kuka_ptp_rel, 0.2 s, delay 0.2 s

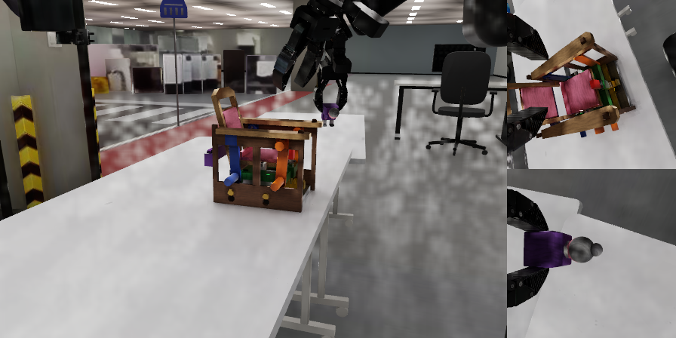R joints -27 -92 58 -101 24 3 56, 328 -582 140, 7 -29 -96, 94 33 -3, 46. L joints -89 31 -104 -128 -44 -7 -71, 353 -38 254, 40 -22 -89, 40 92 -5, 66. Camera 174 842 318, 27 -92 -27, -96 -28 0

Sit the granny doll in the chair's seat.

R: PTP_REL {A1 -0.80, A2 0.36, A3 -0.82, A4 0.02, A5 -1.98, A6 -1.88, A7 1.43}
R: GRIP(0.0)
L: PTP_REL {A1 0.40, A2 -0.02, A3 -0.25, A4 -0.86, A5 -3.37, A6 0.14, A7 0.50}
L: GRIP(65.7)
